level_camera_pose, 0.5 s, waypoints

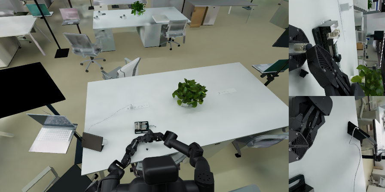R -43 1252 521, -89 45 7, 8 0 100, 2. L -51 1286 520, 40 21 89, 91 0 -41, 21. Camera 1301, 1 76 65, 100 -2 0
R489813380411545507508500600002 L487821380540521589591500459021

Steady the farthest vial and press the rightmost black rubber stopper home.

R489812381411545507508499600001 L487821380540521589591500459033
